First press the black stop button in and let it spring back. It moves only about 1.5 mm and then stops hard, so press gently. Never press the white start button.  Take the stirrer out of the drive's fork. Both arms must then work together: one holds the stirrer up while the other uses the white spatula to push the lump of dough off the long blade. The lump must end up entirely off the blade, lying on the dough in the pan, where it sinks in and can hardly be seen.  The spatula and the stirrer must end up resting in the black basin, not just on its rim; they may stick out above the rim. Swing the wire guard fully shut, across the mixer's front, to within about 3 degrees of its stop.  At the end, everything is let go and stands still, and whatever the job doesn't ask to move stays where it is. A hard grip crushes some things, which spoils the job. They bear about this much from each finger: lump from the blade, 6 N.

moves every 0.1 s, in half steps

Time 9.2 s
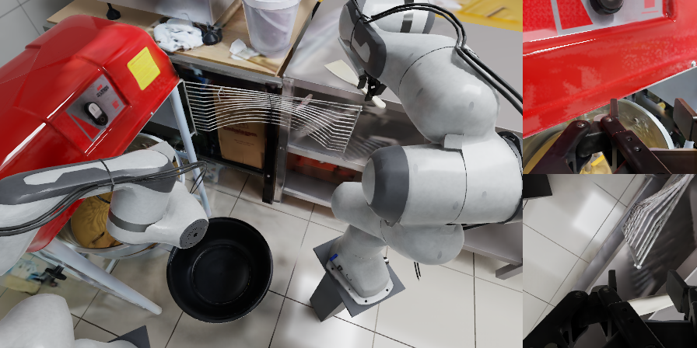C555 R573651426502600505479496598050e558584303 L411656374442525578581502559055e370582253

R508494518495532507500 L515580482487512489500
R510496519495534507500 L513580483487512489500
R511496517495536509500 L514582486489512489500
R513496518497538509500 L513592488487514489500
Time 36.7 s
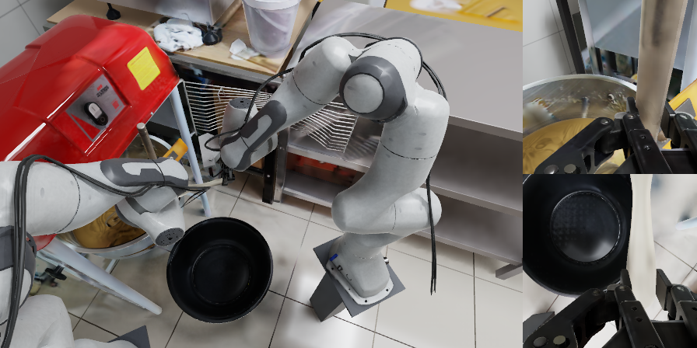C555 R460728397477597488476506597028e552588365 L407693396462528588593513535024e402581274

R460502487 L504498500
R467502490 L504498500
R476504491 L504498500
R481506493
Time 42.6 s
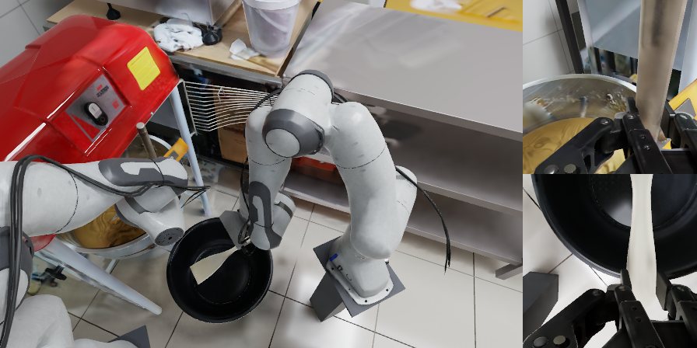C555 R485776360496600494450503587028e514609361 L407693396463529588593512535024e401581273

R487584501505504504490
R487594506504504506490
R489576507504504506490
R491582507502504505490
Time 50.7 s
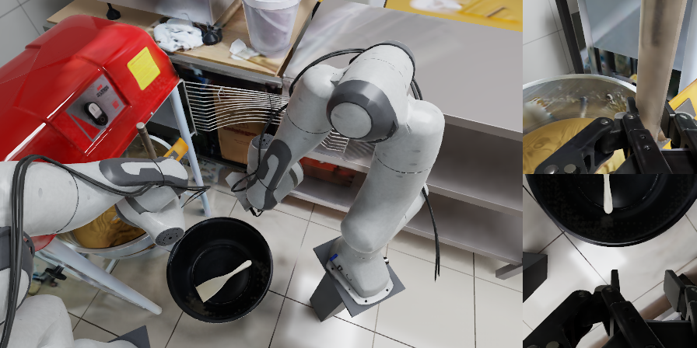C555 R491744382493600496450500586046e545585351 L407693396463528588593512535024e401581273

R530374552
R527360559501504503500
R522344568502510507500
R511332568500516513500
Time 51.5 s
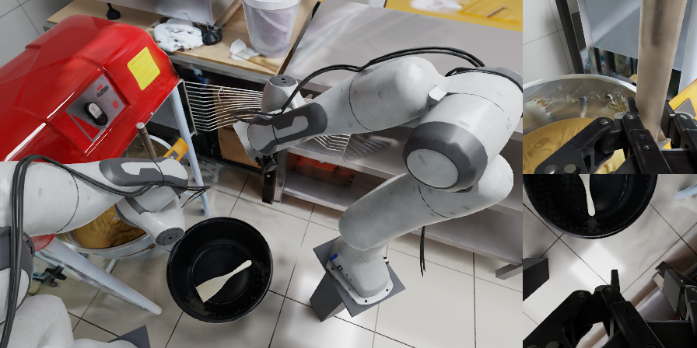C555 R495707397485599495460498592046e570579324 L407693396463528588593512535024e401581273

R494330557493528519500
R495332558491530518500
R495332560491532518500
R495356554490530515500
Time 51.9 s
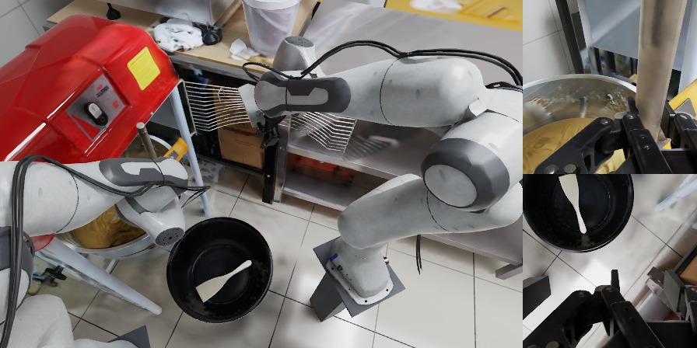C555 R494680406473596495472497596046e576580315 L407693396463528588593512535024e401581273

R494378545491528512500
R495424530493520508500e495500496
R497456518495516502500
R498480512494512500500
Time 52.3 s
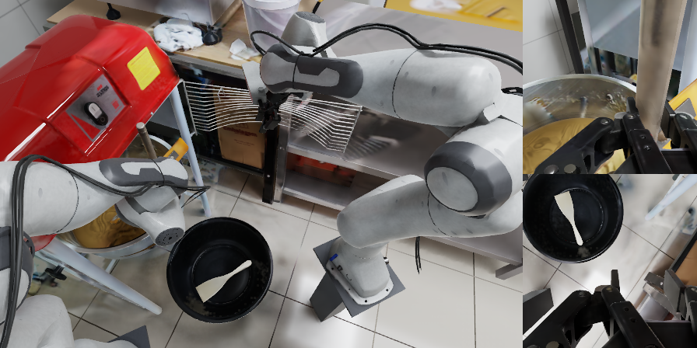C555 R494669410468595496478497597046e578581313 L407693396463528588593512535024e401581273

R499488508494510498500
R497488507496510499500
R497488509496510499500
R497490509496508499500
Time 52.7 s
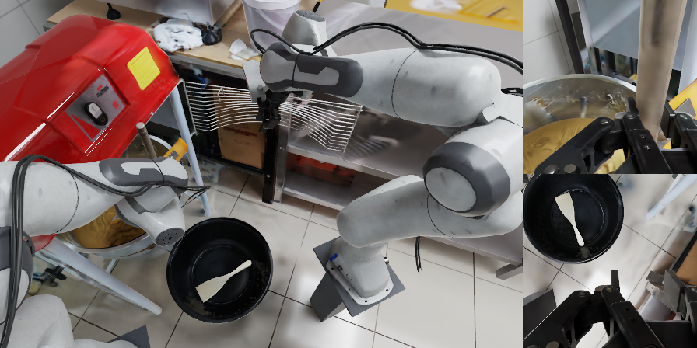C555 R494668410468595495481498598046e577581313 L407693396463528588593512535024e401581273

R497492507
R498498506
R498502506
R499504504
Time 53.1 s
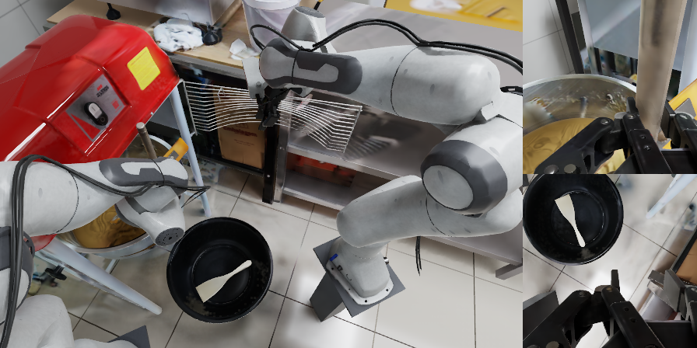C555 R493668411468595495483500598046e577581314 L407693396463528588593512535024e401581273

R499504502
hold
hold
hold
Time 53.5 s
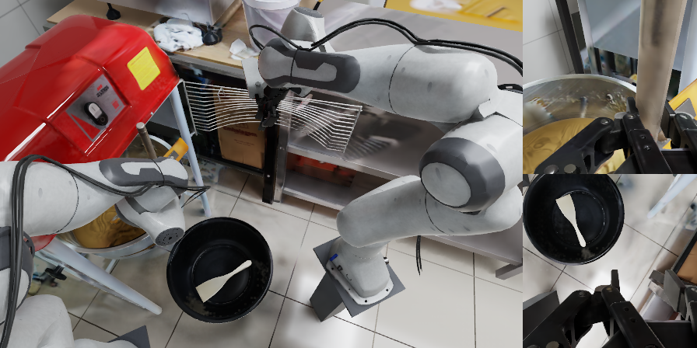C555 R493668411469595494483500598046e576580314 L407693396463528588593512535024e401581273

hold
R502490507502500501460 L508490496
R498480516502500501460 L515482493
R496460535503500499460 L539468482501502498490
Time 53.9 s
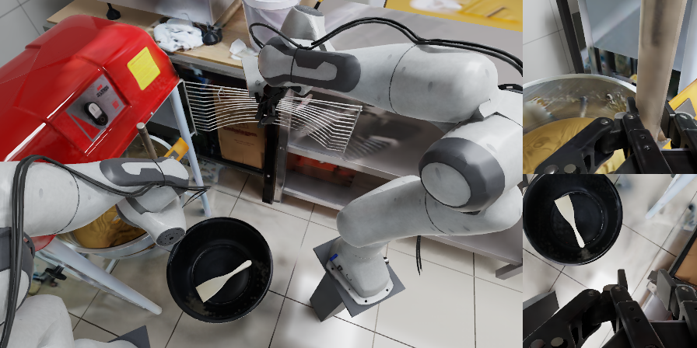C555 R493666412468595495483499598029e576580315 L408693396462528588593512536024e401581273

R495444554501500498466 L557454472
R496452550501500498475 L553454473
R497454554500500496484 L563458464497504497490
R498456557500500496493 L564464454495504496490
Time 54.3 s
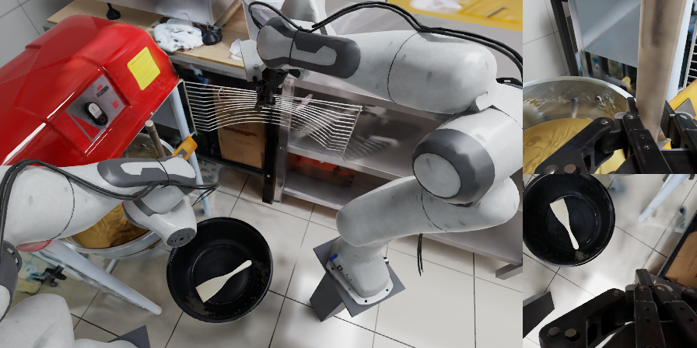C555 R491658418467594496483498598000e574580318 L417688394463528589593510535024e399580270

R497454559 L572468446495504496490
R499456566 L580472440495506496490
R500462568498502495500 L583476439495506496490
R502468569 L584480440494506498490
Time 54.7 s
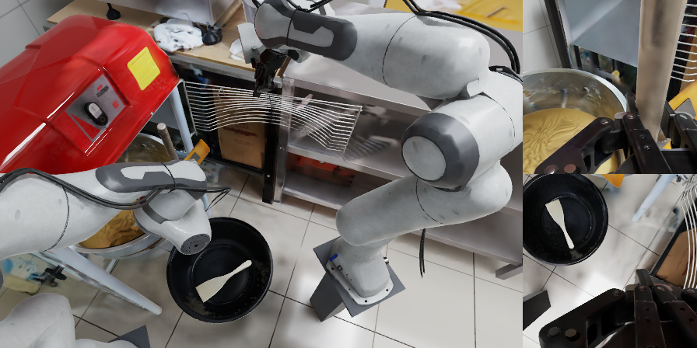C555 R491652425467594496483498599000e572579323 L428686388465531588594507534024e397580268

R503480555 L561484452496506499490
R505492560 L560484454496506499490
R508500565 L562484453496506499490
R511504574 L571484447496504499490
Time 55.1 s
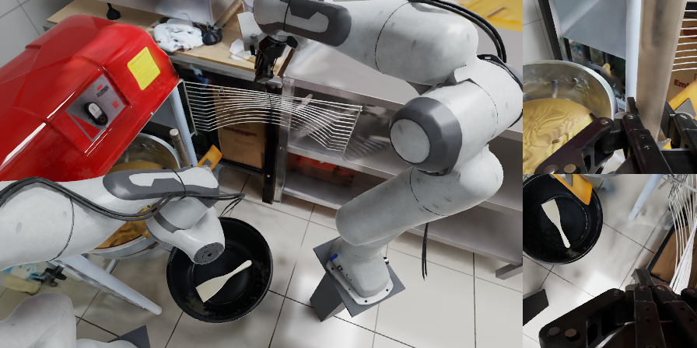C555 R491649432468595496484499599000e569578329 L438686382467533588594506533024e398579266

R511506562 L560482458
R513510567 L567484459499506497490
R513512573 L570488460497506497490
R516512578501494496500 L572490461497506497490
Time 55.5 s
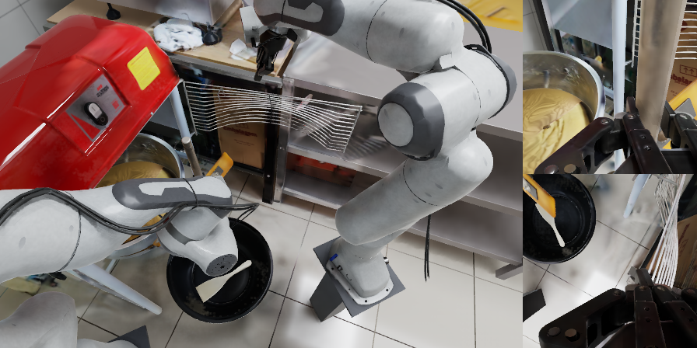C555 R492650443468595496486500599000e566579337 L449686374470536588595504531024e399579265

R517520581501494496500 L573508459497504497490
R515526580501494496500 L570528460497504497490
R512524566501494498500 L556534470
R509530550501494498500 L543554477497502497490
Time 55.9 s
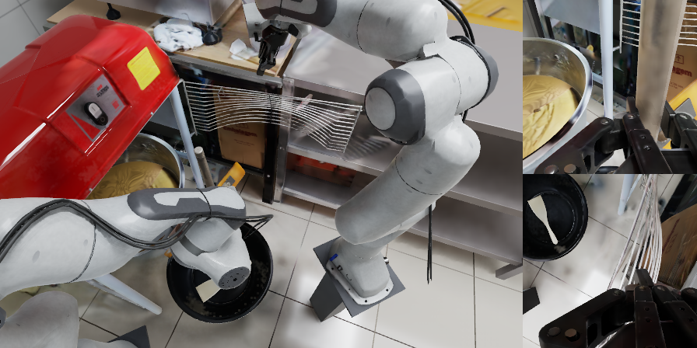C555 R493653452468595496487500599000e563580345 L457690367472539588596502529024e404580265

R506532534503494499500 L532572482498502495490
R504536523503494499500 L530586483496502492490
R503540516504494500500 L527598485495502492490
R501542513506494500500 L528602487495502492490
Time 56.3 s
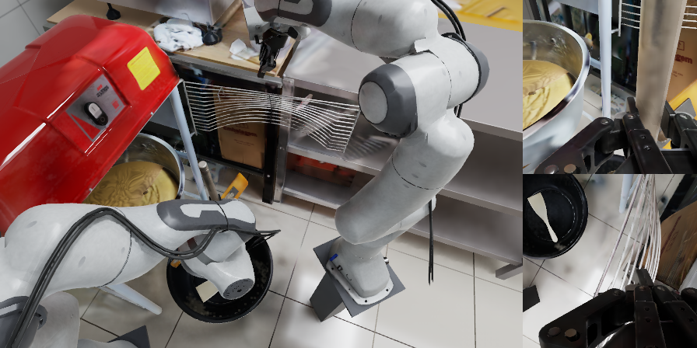C555 R494658455469595494486502599000e562580349 L459701364472541587595501530024e413582266

R502548511506496500500 L527604491495502492490
R502540507506496500500 L525578496494504493490
R501540503506496500500 L521580501494504493490
R501538503506496500500 L519582505495504492490
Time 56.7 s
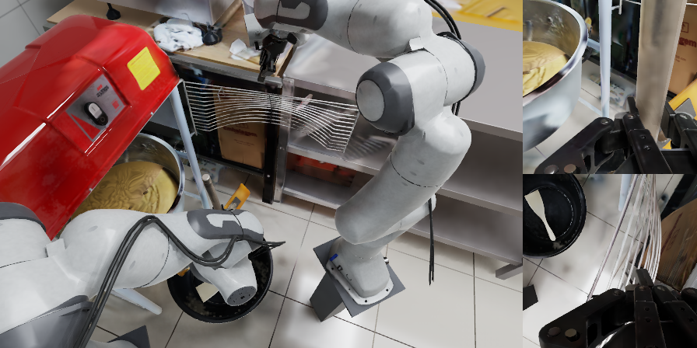C555 R494663456470595494486502599000e561581350 L460713362472543586595500531024e424585268

R500542500506496500500 L517592506493504491490
R498534499506494500500 L514576507494504493490
R498530499506494502500 L509584510494504493490
R496524500506494502500 L506590513493504491490
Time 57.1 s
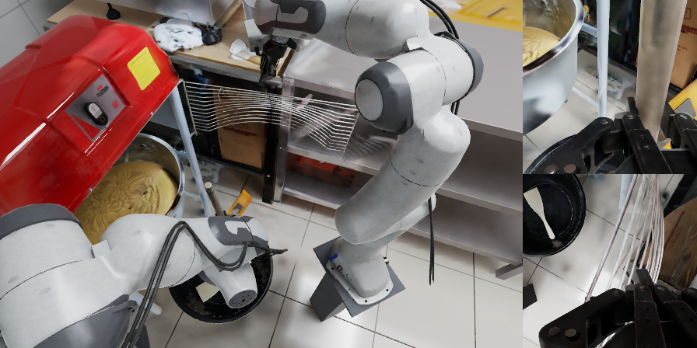C555 R495667456470595494486502599000e561581351 L461724362474545586595497530024e434591271

R496524500506496502500 L504602512491502490490e558550545
R496520500506496502500 L502584511490502492490
R494516500506496502500 L500590511490502492490
R494512500506496502500 L500594511489502489490
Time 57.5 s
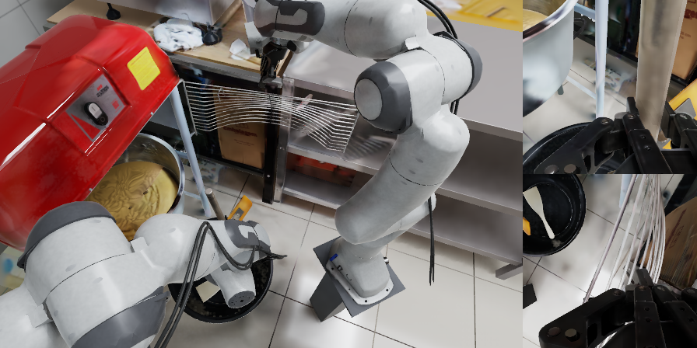C555 R495669456470595494486502599000e561581351 L461736363475547585595495530024e442598275

R494508500506496502500 L501604509489502489490
R494508498506496502500 L500586506490502492490
R494508498506496502500 L499592504490500492490
R494508498506496502500 L499598504490500492490
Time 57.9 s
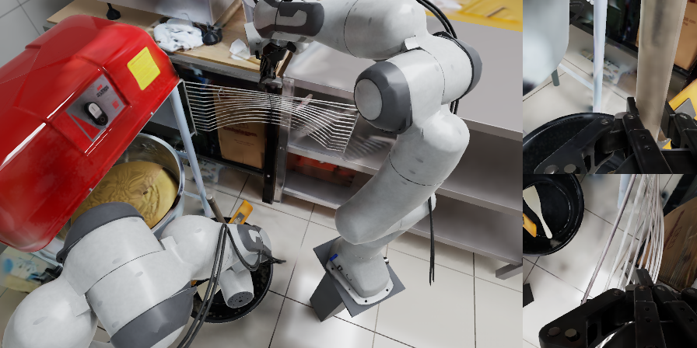C555 R494669456470595495485501599000e561581351 L461747365476548584595493530024e449606279

R497504497 L499606504488500491490
R500500496 L497588503488500493490
R503496497 L495594502489500494490
R505494498 L494598500489500494490
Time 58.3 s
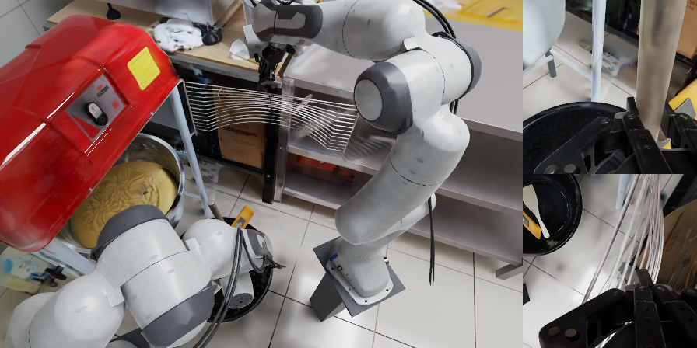C555 R494670456470595496483499599000e561581351 L461759366477550584595492531024e455615282

R505494498 L496606499489500494490e524572550
R503496497 L495590496489500494490e514558544
R501498496 L493594497491500495490
L492596499493500495490
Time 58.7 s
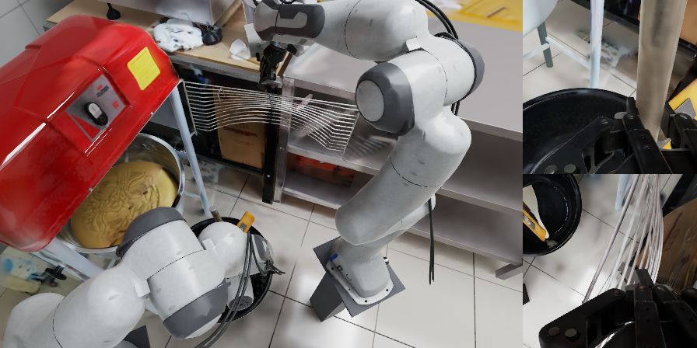C555 R494669456469595496484499599000e561581350 L461771366478551583595492530024e459624286

L492602499493500495490
L491584497493500497490
L491588497494498498490
L491592497494498498490
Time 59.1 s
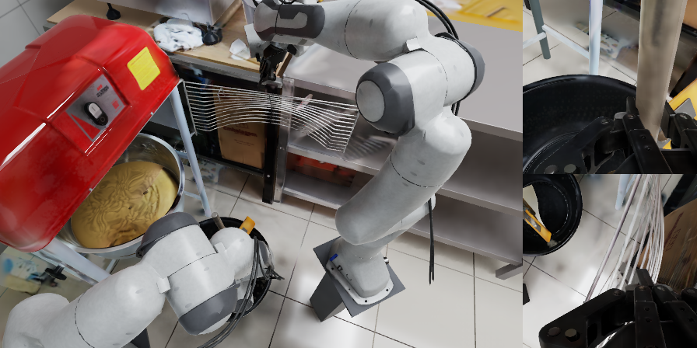C555 R494670456469595496484499599000e561581350 L462783366479552583595492530024e463635289

L490596498494498498490
L488582498
L485576499
L484566498e491550535
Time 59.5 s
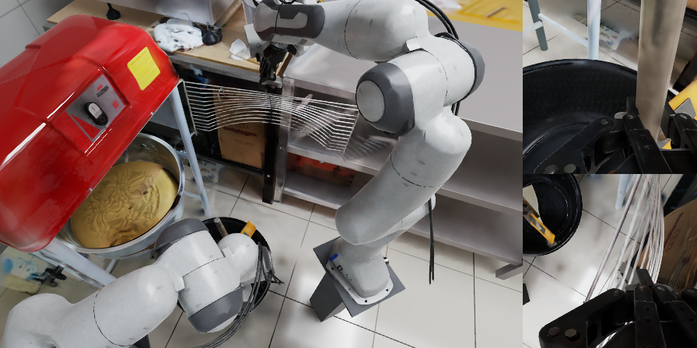C555 R494670456469595496484499599000e561581350 L462794366479552583595492529024e465645291

L486556497e489542534
L486550497
L486542497
L486532497
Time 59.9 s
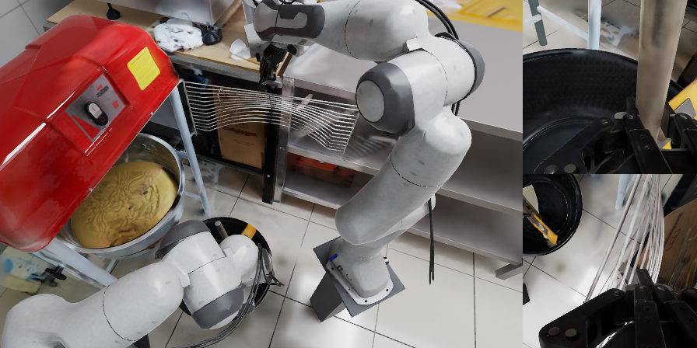C555 R494670456469595496484499599000e561581350 L462801366479552582595492530024e465651293

L485528494
L485526494
L486524493
L484526492
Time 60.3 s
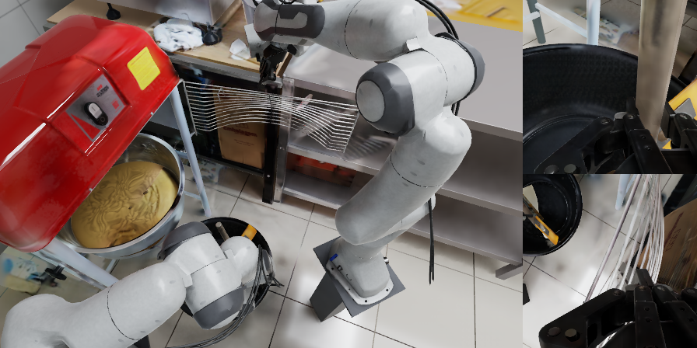C555 R494670456469595496484499599000e561581350 L462804366479552583595492530024e465654293

L483522494
L481516493
L481510493
L481506493
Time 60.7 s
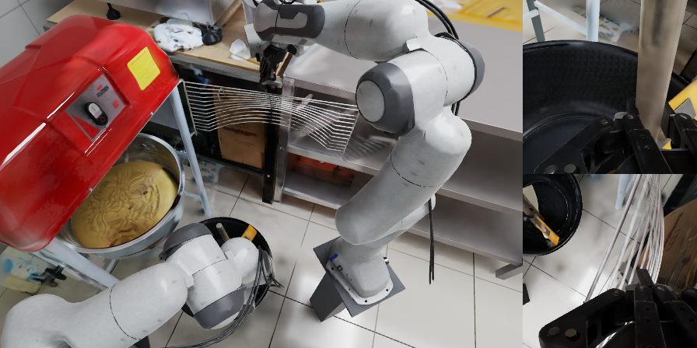C555 R494670456469595496484499599000e561581350 L462806366479552583595492529024e465656294

L482504491
L482504491
L482502491
L483500494
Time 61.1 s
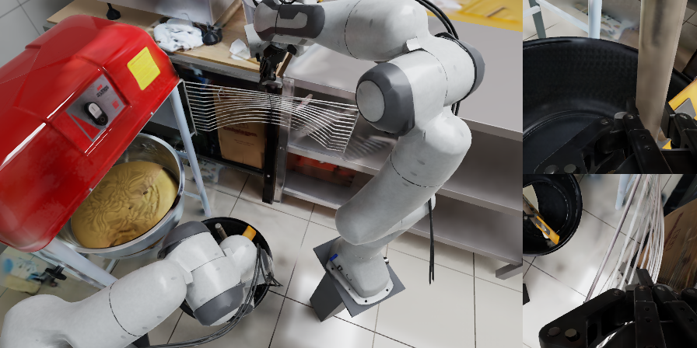C555 R494670456469595496484499599000e561581350 L461807366479554582595491530024e464656295

L488496493
L494494493
L500492494
L504492495
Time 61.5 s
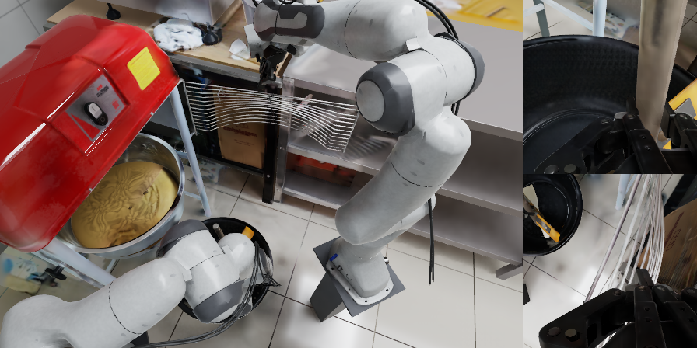C555 R494670456470595496484499599000e561581350 L460807365478554581595492531024e463656296

L505490498
L504490500
L502492501
L502496501
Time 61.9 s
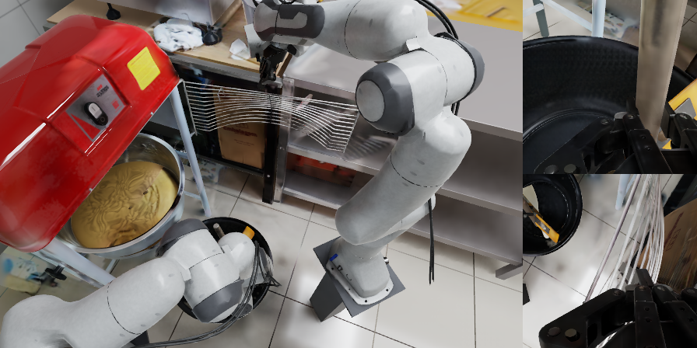C555 R494670456469595496484499599000e561581350 L460806365478555581595491531024e463655296

hold
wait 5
L497502503
L497502503
L497508503
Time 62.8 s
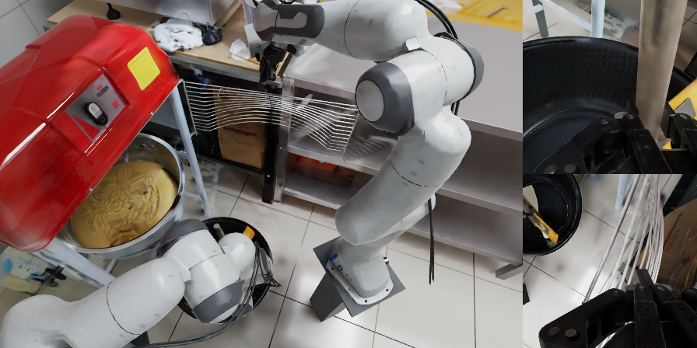C555 R494670456469595496484499599000e561581350 L460806365478554581595491531024e463655296

L497514501
L497518501
L498524499
L499528502
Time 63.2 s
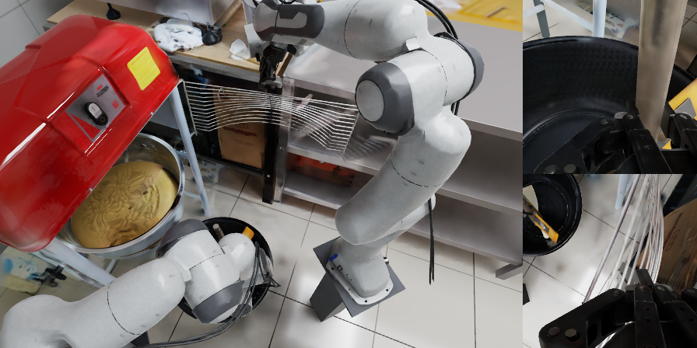C555 R494670456469595496484499599000e561581350 L459807365478554581595492531024e463655296

L501528503
L505530504
L507532505
L507530505501498498490
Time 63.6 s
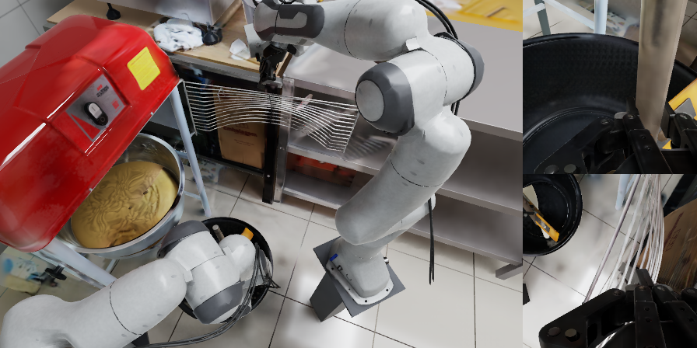C555 R494670456470595496484499599000e561581350 L459809365478554581595493531024e463657296

L507532505
L507532505
L505534504
L505534504
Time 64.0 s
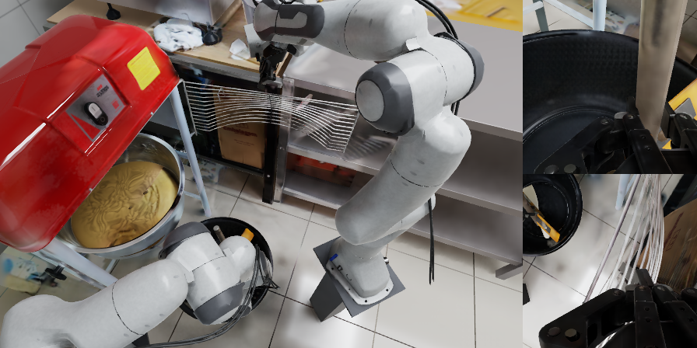C555 R494670456470595496484499599000e561581350 L459811365478554581595493530024e463659296

L503536503
L503536503
L503536503
L503536503
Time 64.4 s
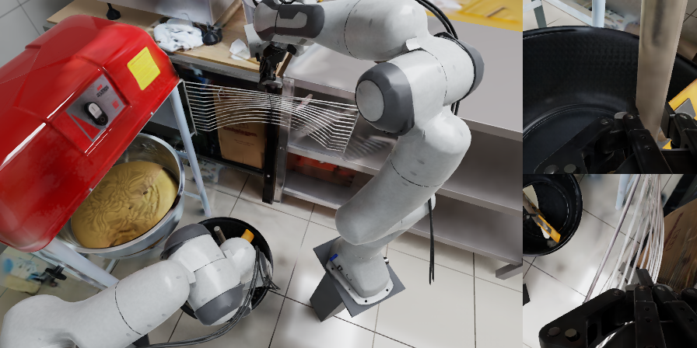C555 R494670456470595496484499599000e561581350 L459813365479554582595493530024e463662296

L502538501
L502540501
L501544498
L501548498
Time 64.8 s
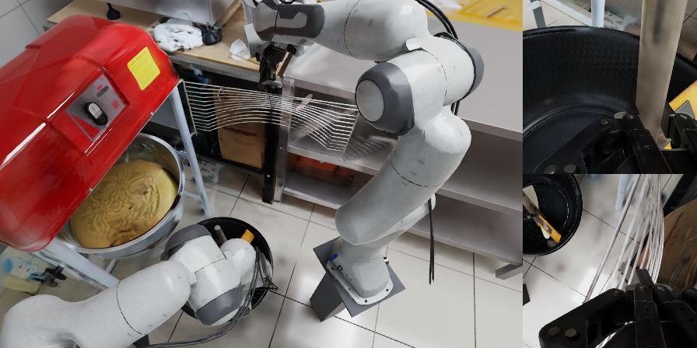C555 R494670456470595496484499599000e561581350 L459813366479553582595493529024e463663296

L503546497497496497490
L503546497497496497490
L503546497497496497490
L503546497497496497490
L504546495497496497490
L504546495497496497490
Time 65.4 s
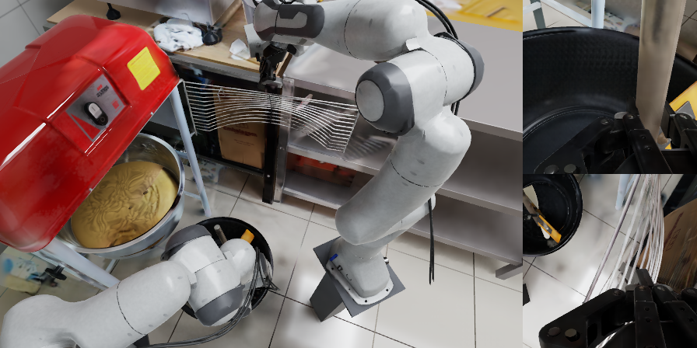C555 R494670456470595496484499599000e561581350 L459813366479552582595492530024e463663296

L500500500500500500490
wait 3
L497502503500502496490
L492502505497502490490
L482504515497504480490
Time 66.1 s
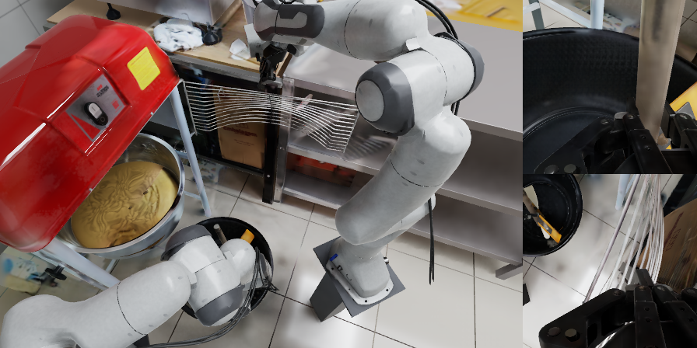C555 R494670456470595496484499599000e561581350 L459813366480552583595491528024e463663296

L475508523496506471490
L465512530494508466490
L461514535493506461490
L459520536493504461490
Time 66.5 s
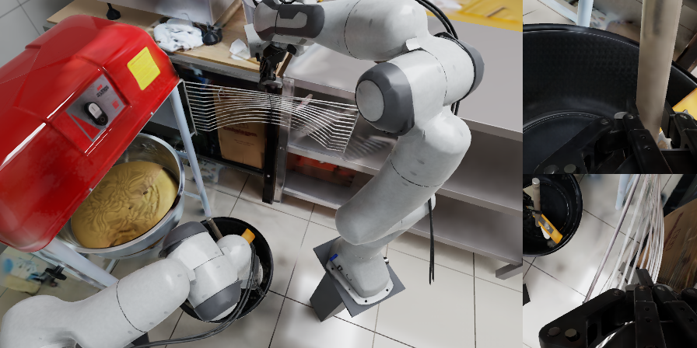C555 R494670456470595496484499599000e561581350 L455814371494554584595476522024e461663299

L459524536495502462490
L461530537495502462490
L463534535498500461490
L468538535498500461490e457536548
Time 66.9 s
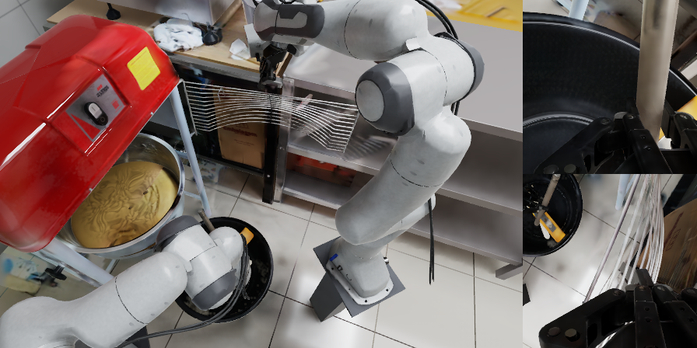C555 R494670456470595496484499599000e561581350 L450816376506556583589460520024e458666304

L473540533498498465490e458540544
L481538529496496471490
L487538523496496475490
L491536518498496478490
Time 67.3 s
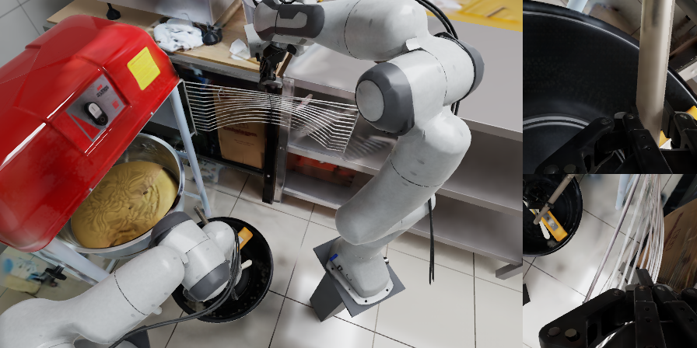C555 R494670456470595496484499599000e561581350 L447820381513555582584449521024e453669308

L494534515498496478490
L495532513497496480490e487538506
L498532512497496484490e491536501
L498532512497496484490
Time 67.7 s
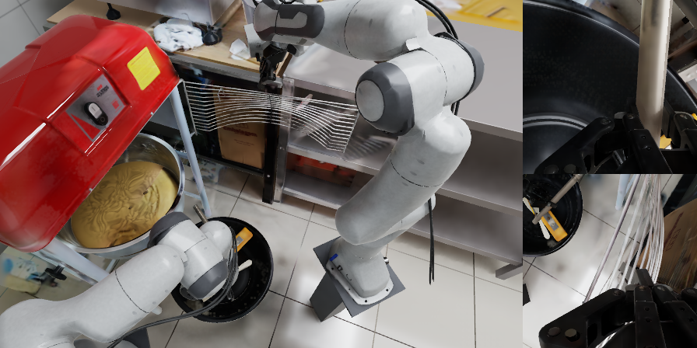C555 R494670456470595496484499599000e561581350 L446821382516555582579443522024e452672309

L498532512497498484490
L501530509497500486490
L500528506497500490490e494530498
L498524506498500495490e496524499
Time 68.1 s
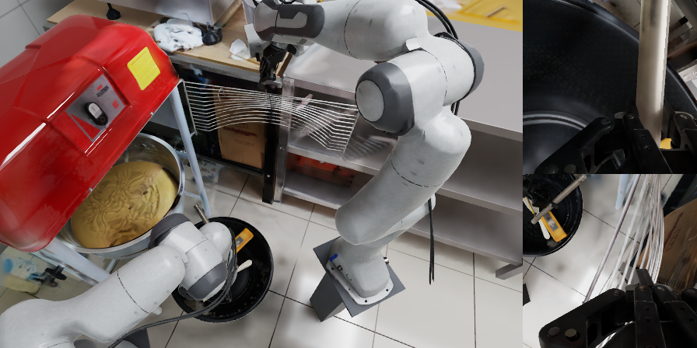C555 R494670456470595496484499599000e561581350 L446823383518554582576440523024e451674309

L499522504
L499520502
L499520502
L499518502
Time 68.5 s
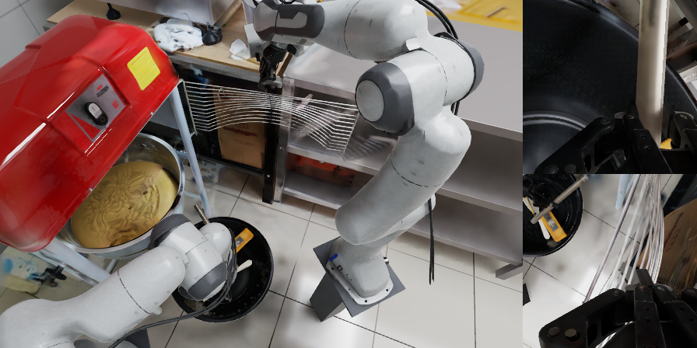C555 R494670456470595496484499599000e561581350 L446823384519554582575438523024e451674309

L500516500
L499514497
L500512494
L498508493
